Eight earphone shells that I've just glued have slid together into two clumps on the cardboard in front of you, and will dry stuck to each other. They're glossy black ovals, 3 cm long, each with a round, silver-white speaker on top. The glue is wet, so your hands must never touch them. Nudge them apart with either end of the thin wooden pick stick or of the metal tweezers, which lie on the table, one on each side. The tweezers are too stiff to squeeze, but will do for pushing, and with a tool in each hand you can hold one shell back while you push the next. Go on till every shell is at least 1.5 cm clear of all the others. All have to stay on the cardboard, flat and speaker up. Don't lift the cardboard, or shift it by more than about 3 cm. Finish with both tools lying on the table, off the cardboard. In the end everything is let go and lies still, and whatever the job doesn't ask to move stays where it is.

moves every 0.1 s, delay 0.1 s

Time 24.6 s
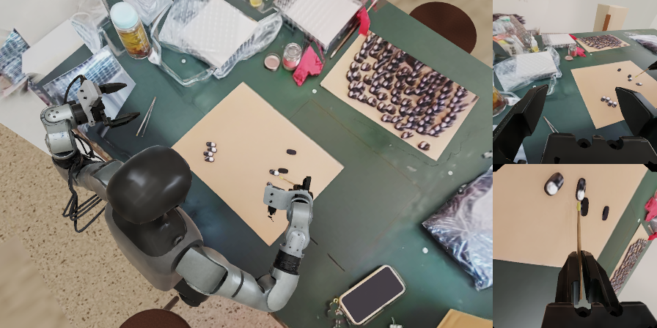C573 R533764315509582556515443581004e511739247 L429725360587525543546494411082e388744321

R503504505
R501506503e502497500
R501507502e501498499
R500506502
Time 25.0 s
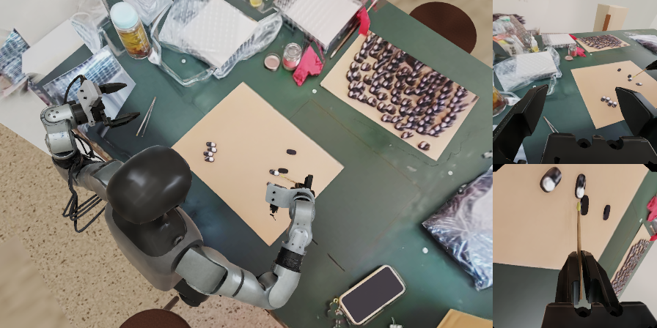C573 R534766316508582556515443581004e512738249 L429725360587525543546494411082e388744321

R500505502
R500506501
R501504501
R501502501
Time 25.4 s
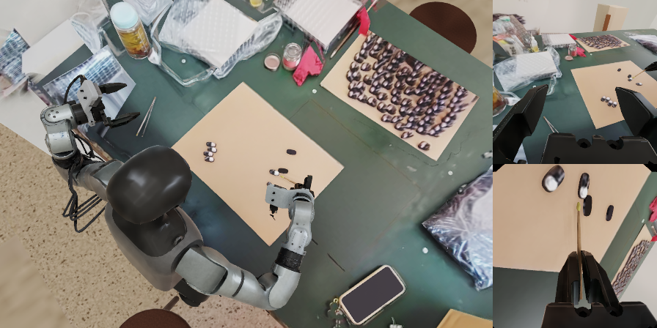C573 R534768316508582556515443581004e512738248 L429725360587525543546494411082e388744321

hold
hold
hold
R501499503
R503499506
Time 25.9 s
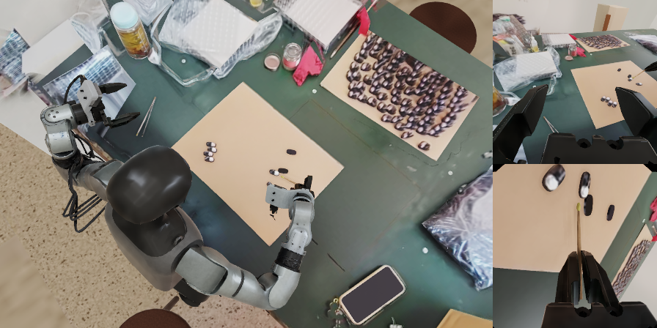C573 R534768317508582556515443581004e512738249 L429725360587525543546494411082e388744321

R503500510
R502500512
R500500509
R501500508
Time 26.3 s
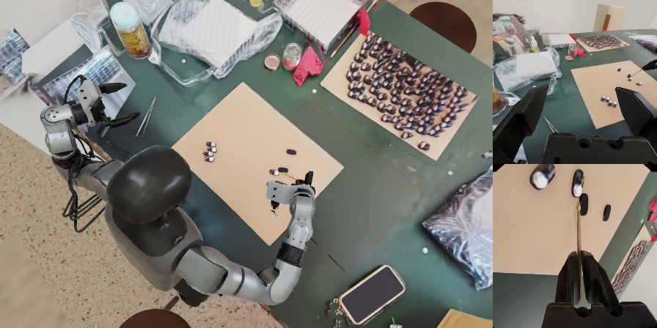C573 R535768320508582557514443581004e513738252 L429725360587525543546494411082e388744321

R501499508
R501500509
R501499508
R502499508
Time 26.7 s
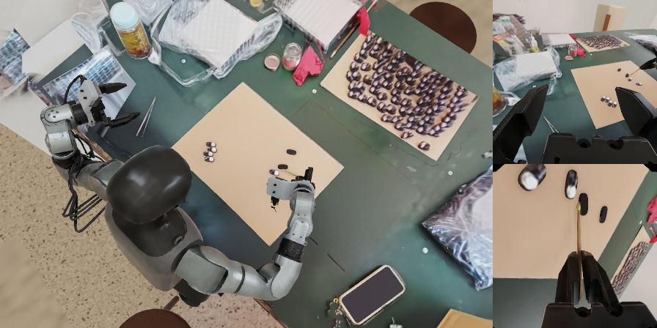C573 R535768322508582557514443581004e513739254 L429725360587525543546494411082e388744321

R502499509
R501499507
R501499504
R500499502
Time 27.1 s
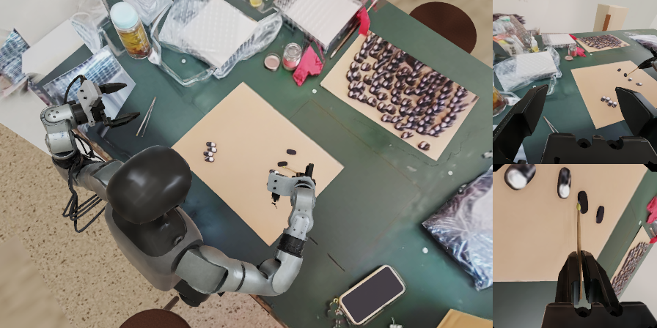C573 R535768324508582556514443581004e513738256 L429725360587525543546494411082e388744321

R500499502
R500499502
R500499502
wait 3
R500498497
R499497493
R496490493
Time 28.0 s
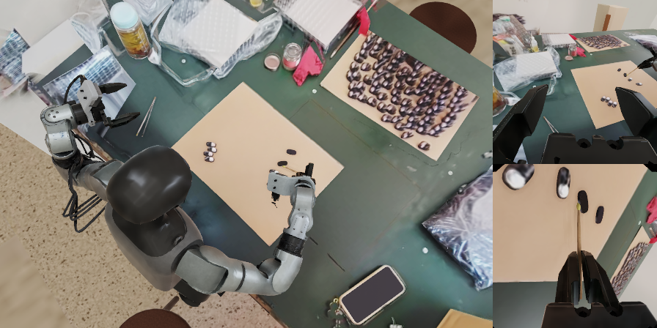C573 R535768324508582556514443581004e514738256 L429725360587525543546494411082e388744321

R493483497
R488487500
R486496501
R490505501
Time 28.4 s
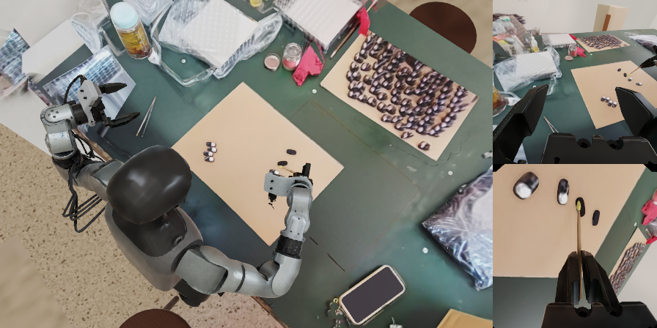C573 R533765324508582556513443581004e513738255 L429725360587525543546494411082e388744321

R496512499
R499512498
R500509498
R497505497
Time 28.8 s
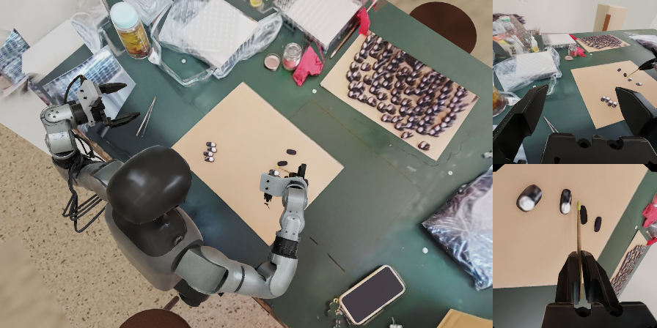C573 R530767324508582557514443581004e512740255 L429725360587525543546494411082e388744321

R493504495
R493502492
R495501490
R497500489
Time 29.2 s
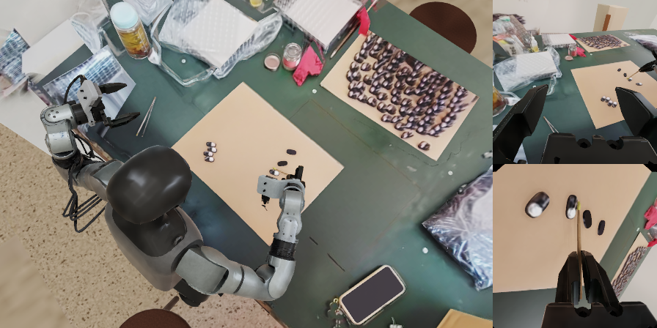C573 R529769323508582557514443581004e511741253 L429725360587525543546494411082e388744321

R498500489
R500498496
R502496502
R503490500
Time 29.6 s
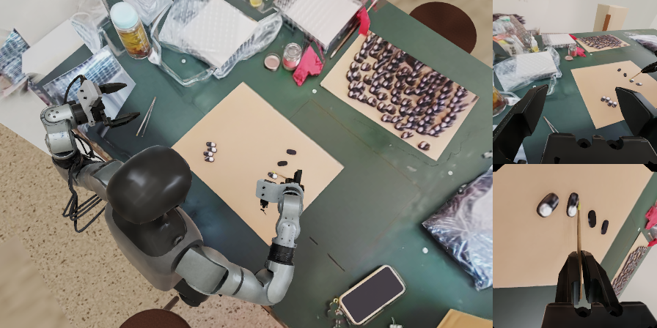C573 R528768320509582557513443581004e510741251 L429725360587525543546494411082e388744321

R502486494
R503490480
R503495472
R502500473e497490472
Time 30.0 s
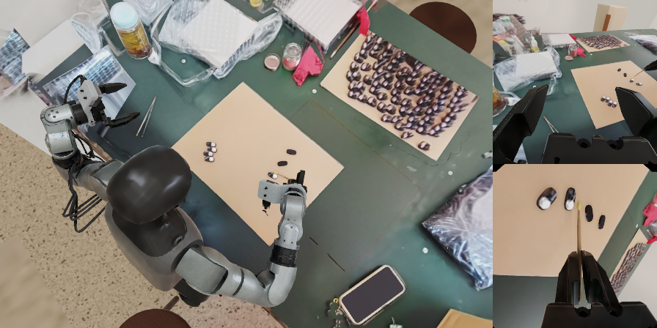C573 R529765317509583555514444581004e511739249 L429725360587525543546494411082e388744321

R501502487e498493484
R500508496
R498510500
R499510498
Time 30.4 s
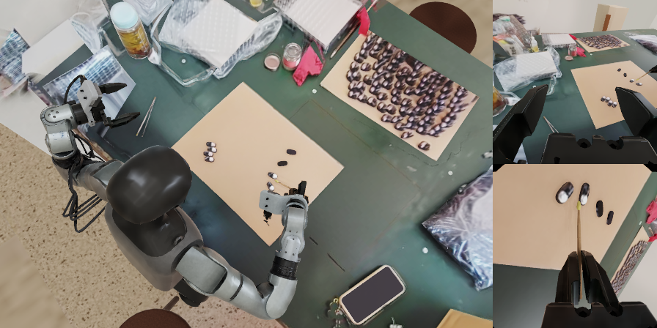C573 R530766313508582557514442580004e510738243 L429725360587525543546494411082e388744321

R496506495
R493505492
R491502492
R493500494
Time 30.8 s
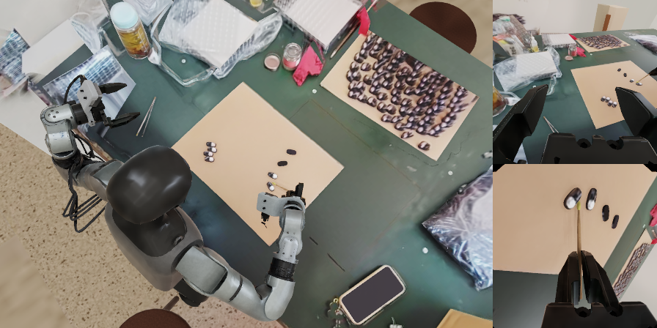C573 R528769311508582557514443581004e509739242 L429725360587525543546494411082e388744321

R496500495
R496500495
R495500494
R494500493
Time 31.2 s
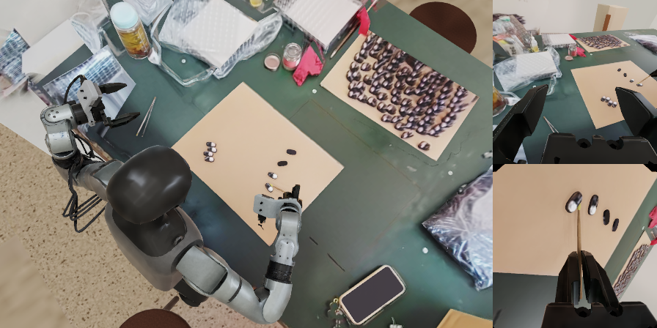C573 R526769311508582557513443581004e508739241 L429725360587525543546494411082e388744321

R496500495
R499500497
R500501497
R500501497
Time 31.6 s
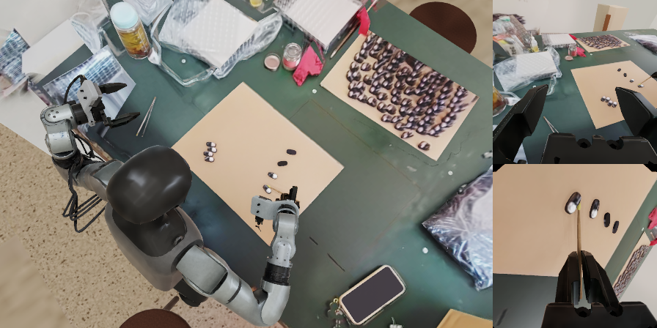C573 R524768310508582557513443581004e507739239 L429725360587525543546494411082e388744321

R500501497
R501501498
R501501498
hold
hold
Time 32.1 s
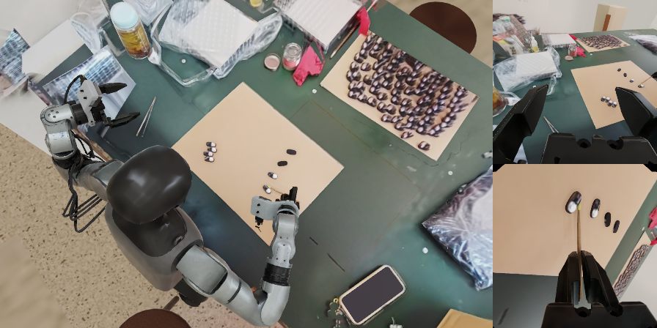C573 R524768309508582557514443581004e507739239 L429725360587525543546494411082e388744321

hold
hold
R503498502
R507497504
R509490508
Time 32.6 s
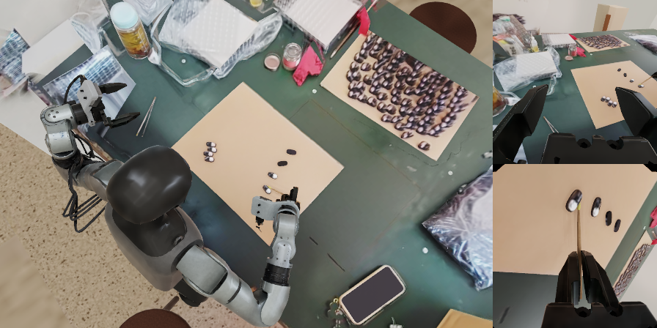C573 R525768309509582556514443581004e508739240 L429725360587525543546494411082e388744321

R507484510
R512488520
R518495527
R514503521
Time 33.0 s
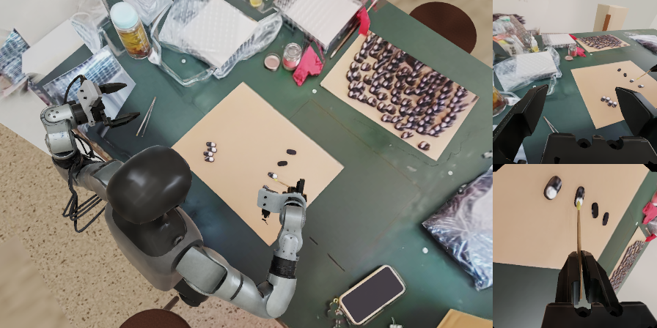C573 R530763315510581557513442580004e511738245 L429725360587525543546494411082e388744321

R514506521
R517504524
R516501523
R513504518
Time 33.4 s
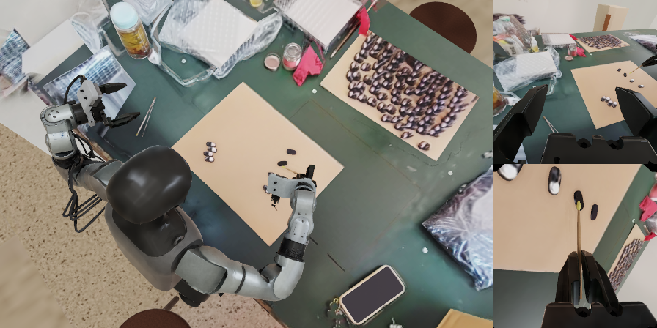C573 R536764323509582557514442580004e515736254 L429725360587525543546494411082e388744321

R511502517
R511501517
R510500514
R508500512
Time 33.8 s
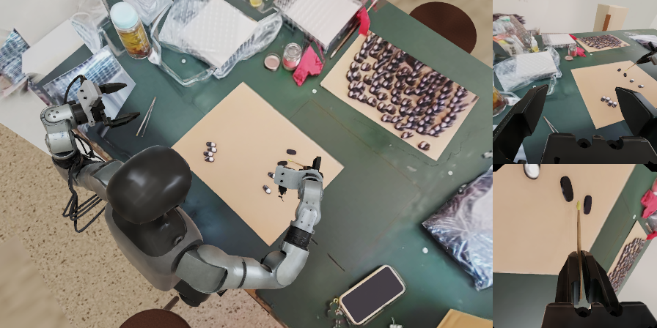C573 R540765328508582556515443581004e516734261 L429725360587525543546494411082e388744321

R504499509
R501501506
R499502505
R499503505
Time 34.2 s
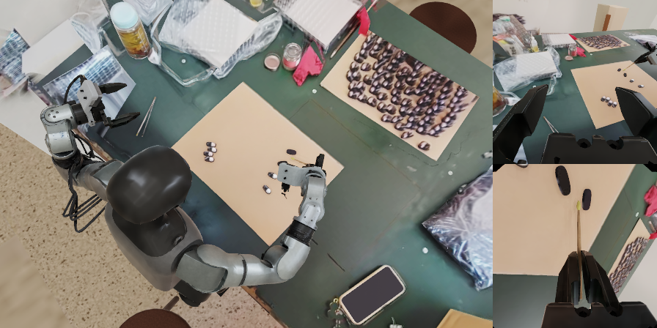C573 R542766330509583555515444581004e517734264 L429725360587525543546494411082e388744321

R499503504
R499503503
R499504503
R499502503
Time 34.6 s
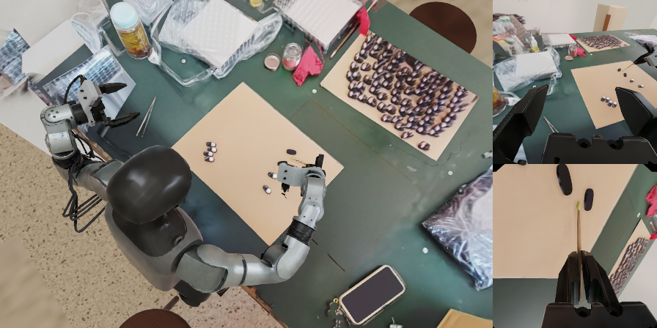C573 R542768330509583556515444581004e516734264 L429725360587525543546494411082e388744321

R498500503
R498499503
R498499503
R497499503
R498499503
R498499503
R498499502
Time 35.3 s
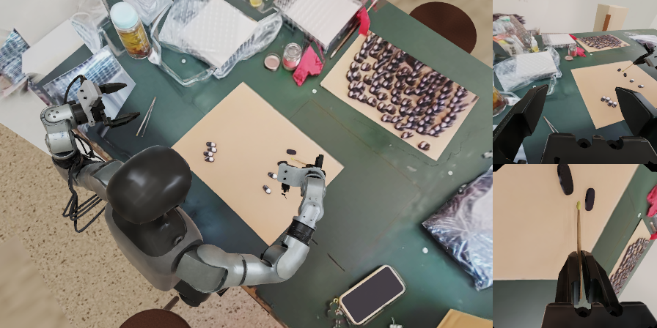C573 R542769330509582556515443581004e516734264 L429725360587525543546494411082e388744321

hold
hold
R499500507
R498501512
R500500513
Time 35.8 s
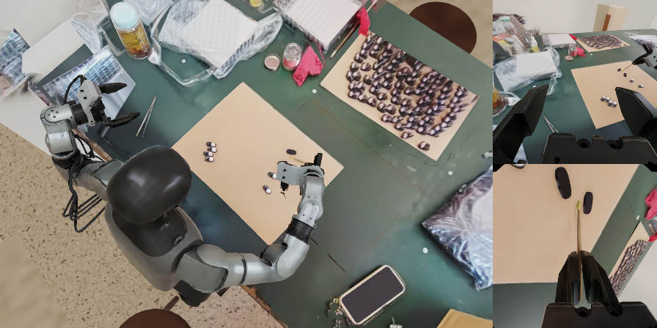C573 R541769332508582556514443581004e516734265 L429725360587525543546494411082e388744321

R503498509
R504497507
R504495507
R504494507
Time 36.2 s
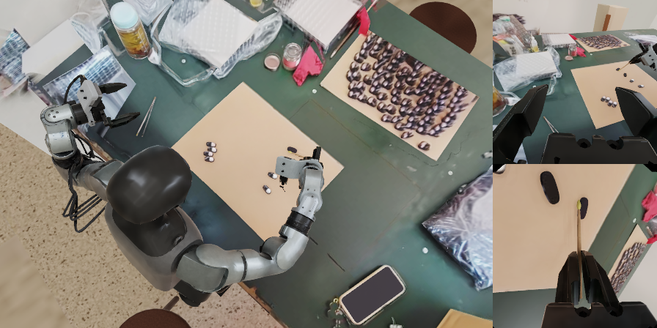C573 R541768336508582556514443581004e516733269 L429725360587525543546494411082e388744321

R504494508
R505495508
R505496507
R505498504
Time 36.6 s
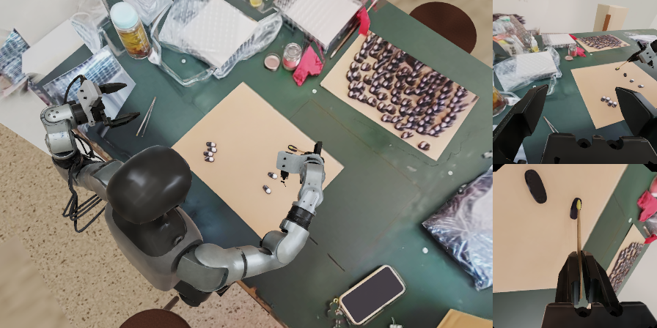C573 R542767339508582556514443581004e516732272 L429725360587525543546494411082e388744321

R505498504
R505497506
R504497505
R505498504
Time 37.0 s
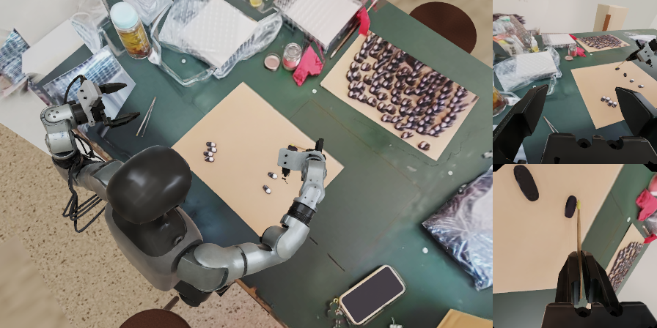C573 R542766341508582556514443581004e516730275 L429725360587525543546494411082e388744321

R505497506
R504497505
R504499501
R503499500
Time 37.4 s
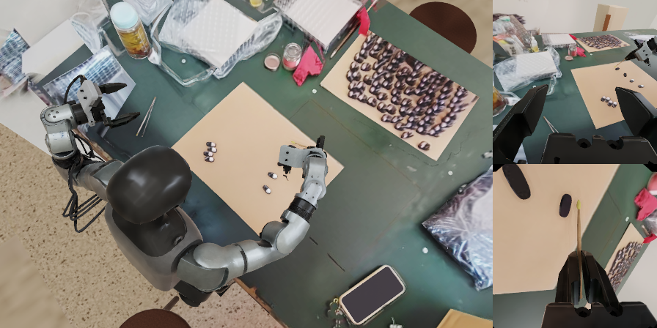C573 R543766342508582556514443581004e516729277 L429725360587525543546494411082e388744321

R503498500
R502497501
R502496501
R502497501
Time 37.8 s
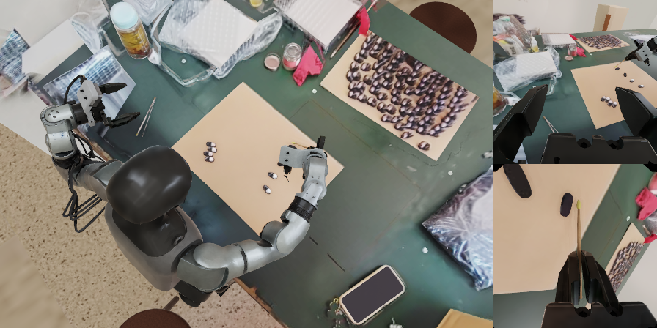C573 R543767342508583556514444581004e516729277 L429725360587525543546494411082e388744321

R501498501
hold
hold
hold
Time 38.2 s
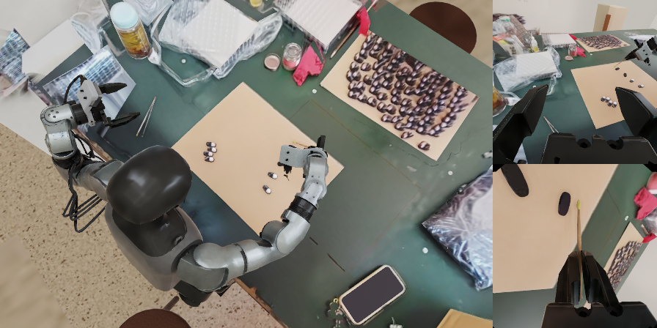C573 R544766343509582556514443581004e516729277 L429725360587525543546494411082e388744321

R500500494
R499501489
R498500487
R497499491
R497498493
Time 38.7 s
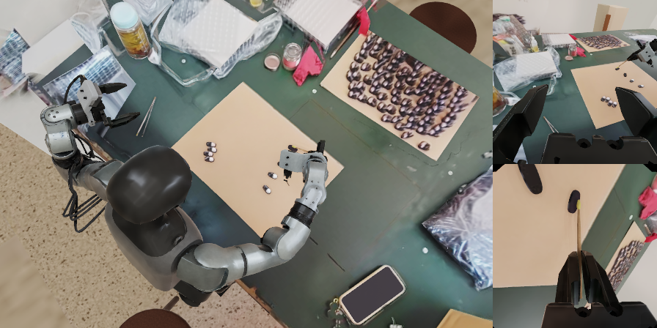C573 R544766339509583555513444582004e516730274 L429725360587525543546494411082e388744321

R498500494
R499502496
R500505498
R500506499
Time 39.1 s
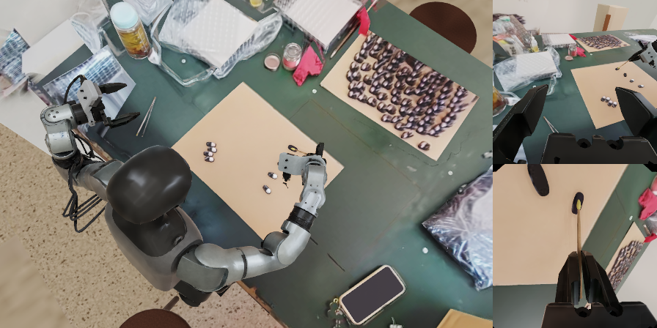C573 R543766338509582556512443581004e516731271 L429725360587525543546494411082e388744321

R500507498
R500506498
R500505498
R499504498
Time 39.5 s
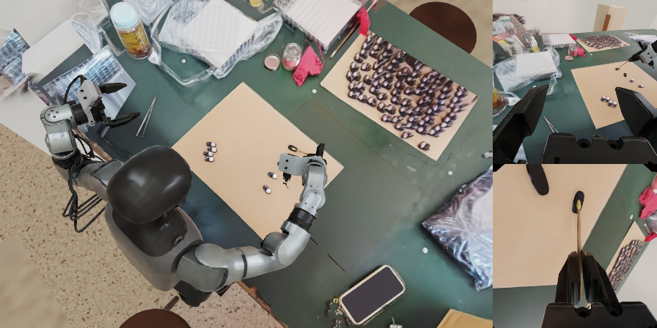C573 R543767338509582557513443581004e516731271 L429725360587525543546494411082e388744321

R499504499
R499503499
R499504499
R499503498
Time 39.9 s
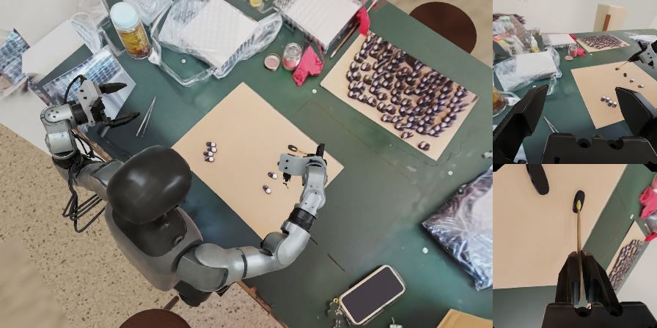C573 R543767338509582557513442581004e516732271 L429725360587525543546494411082e388744321

R499503498
R499503499
R499503499
R499503499
R496503494
R494504491
R493503489
R494502490
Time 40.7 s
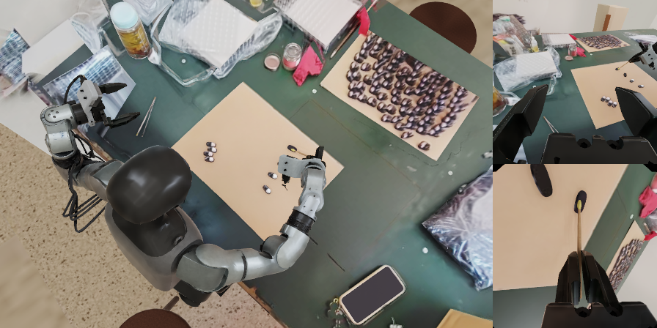C573 R543768336510581558514441580004e516733269 L429725360587525543546494411082e388744321

R494502490
R495498493
R496498493
R497498493
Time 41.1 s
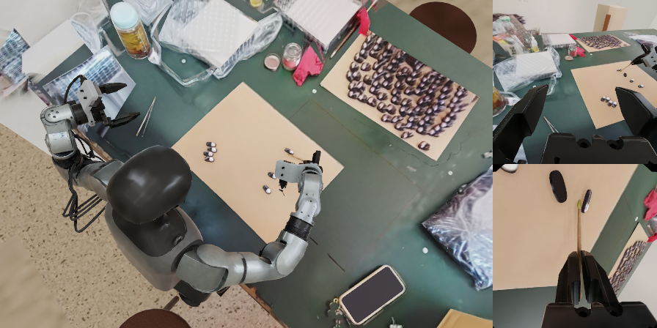C573 R540769333509582557514443581003e516735266 L429725360587525543546494411082e388744321

R498497496
R500498497
R501498499
R501498499
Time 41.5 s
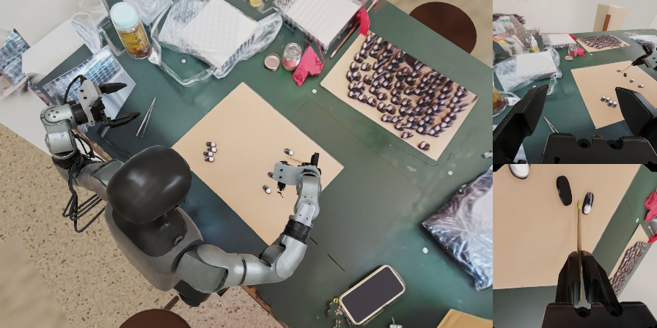C573 R540769332509582556514443581003e516735264 L429725360587525543546494411082e388744321

R501498499
R501498499
R501498500
R501498500
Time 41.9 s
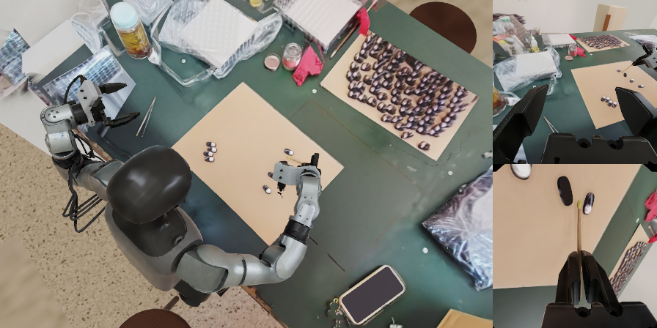C573 R539769332508582556514443581003e516735264 L429725360587525543546494411082e388744321

R501498500
hold
R501499501
hold
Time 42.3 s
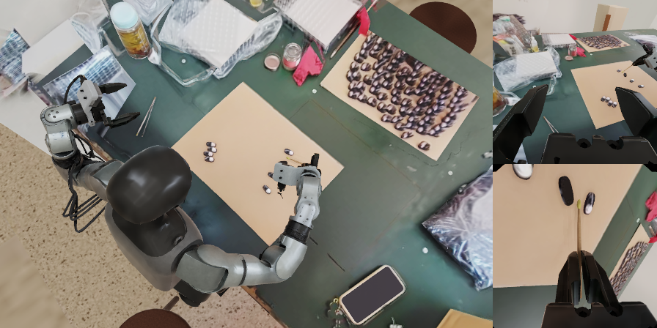C573 R539769331508583556514444581003e516735264 L429725360587525543546494411082e388744321

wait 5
R499494498
R497489496
R494489492
R491494490
R491498489
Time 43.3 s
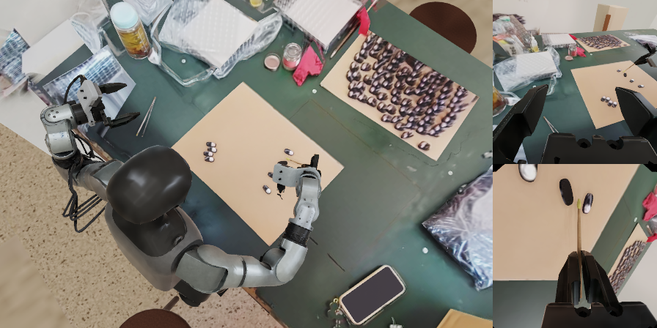C573 R539767330509582556513443581004e516735262 L429725360587525543546494411082e388744321

R493497492
R495498493
R496498496
R497502498
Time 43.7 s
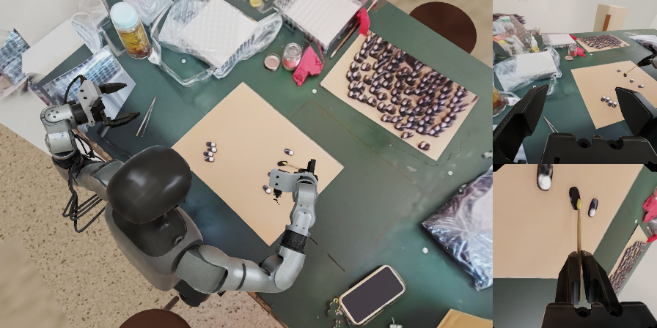C573 R536766326509582556513443581004e515736258 L429725360587525543546494411082e388744321

R499505499
R500507499
R500508499
R499507499
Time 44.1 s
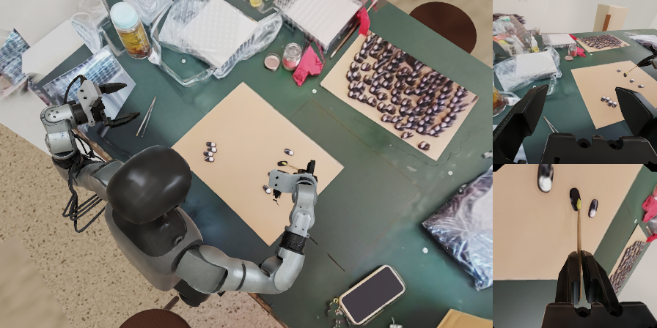C573 R536767326509582557514442580004e515737258 L429725360587525543546494411082e388744321

R498505499
R498504499
R498503499
R498503499
R498503499
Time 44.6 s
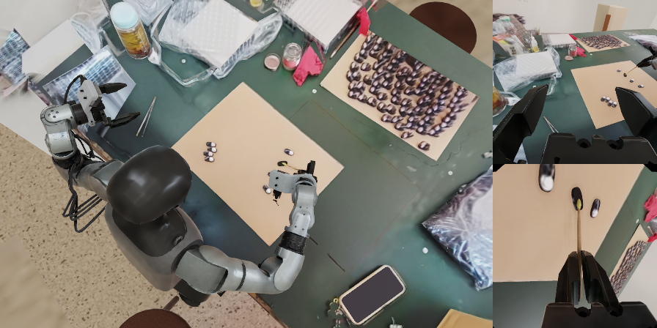C573 R536768326509582557514443581004e515737258 L429725360587525543546494411082e388744321

R498502499
R499502499
R499502499
R499502499
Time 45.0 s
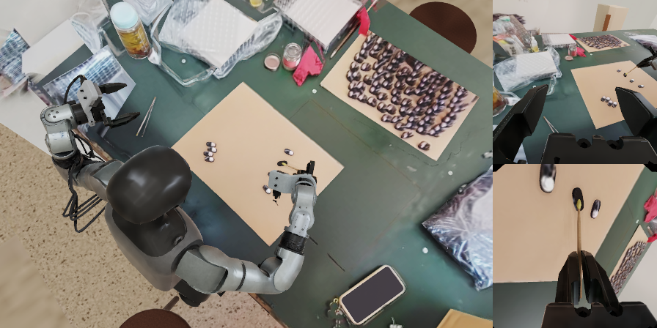C573 R536768326509582557514442581004e514737257 L429725360587525543546494411082e388744321

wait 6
R500502494
R501503490
R502503488
R502503488
R503498491
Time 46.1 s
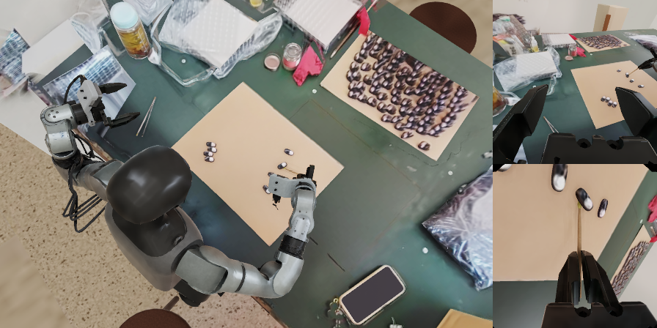C573 R536769324508582557514443581004e514737255 L429725360587525543546494411082e388744321

R504498490
R504498490
R505498490
R505497491
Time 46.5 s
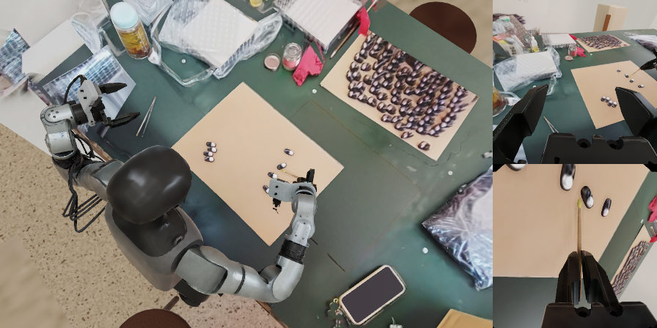C573 R536769321508582557513442581003e514737252 L429725360587525543546494411082e388744321

R504497494
R504497496
R504497498
R504497498
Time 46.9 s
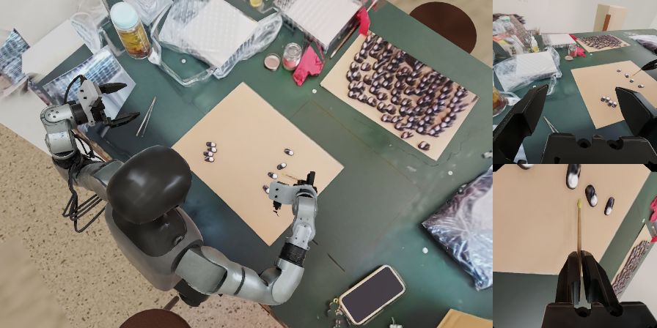C573 R536769319508582557513443581004e514737251 L429725360587525543546494411082e388744321

R504497498
R504497499
R504497500
R503498500
R502498500
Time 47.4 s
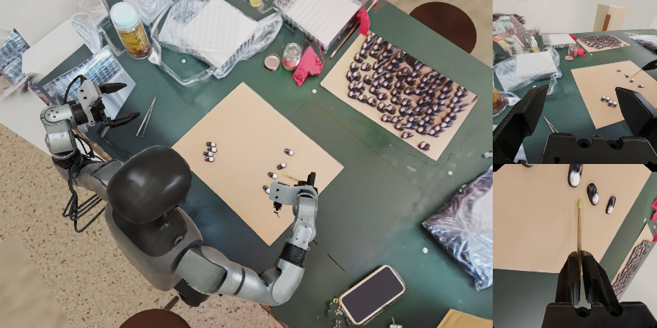C573 R537769319508582556514443581003e514737251 L429725360587525543546494411082e388744321

R501498501
R501499501
hold
hold
hold
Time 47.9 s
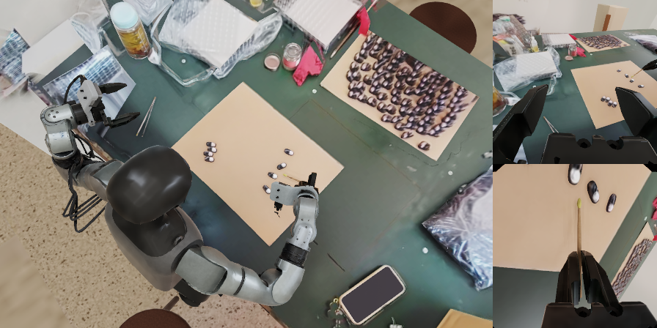C573 R537769318508582556514443581003e514737251 L429725360587525543546494411082e388744321

hold
R498499505
R496500509
R495500511
R495502509
